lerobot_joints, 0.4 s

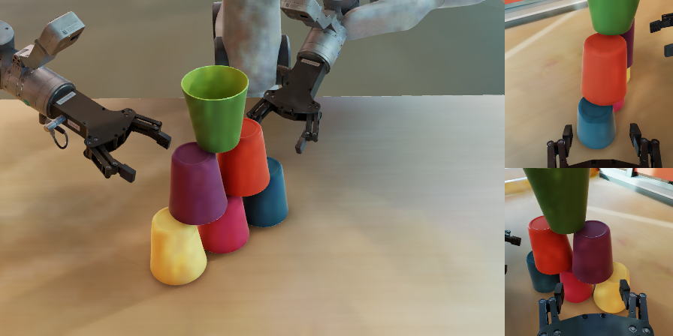R joints 60 73 -95 -98 67 -16 27, 446 -155 133, 48 83 -30, 87 -50 0, 70. L joints -24 51 75 -130 -53 14 46, 367 26 102, 79 -45 -43, -49 -87 0, 70. Camera 985 -29 556, -77 2 -64, 3 100 0
{"right_j1.pos": 59.9, "right_j2.pos": 73.1, "right_j3.pos": -94.6, "right_j4.pos": -98.1, "right_j5.pos": 67.4, "right_j6.pos": -16.4, "right_j7.pos": 27.3, "right_grip.pos": 99, "left_j1.pos": -23.7, "left_j2.pos": 51.2, "left_j3.pos": 74.5, "left_j4.pos": -130.2, "left_j5.pos": -53.5, "left_j6.pos": 13.7, "left_j7.pos": 45.8, "left_grip.pos": 99}

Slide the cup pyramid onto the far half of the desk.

{"right_j1.pos": 53.1, "right_j2.pos": 67.8, "right_j3.pos": -91.0, "right_j4.pos": -91.0, "right_j5.pos": 64.0, "right_j6.pos": -15.2, "right_j7.pos": 25.0, "right_grip.pos": 100, "left_j1.pos": -20.2, "left_j2.pos": 52.0, "left_j3.pos": 75.8, "left_j4.pos": -125.5, "left_j5.pos": -48.9, "left_j6.pos": 8.8, "left_j7.pos": 42.3, "left_grip.pos": 100}
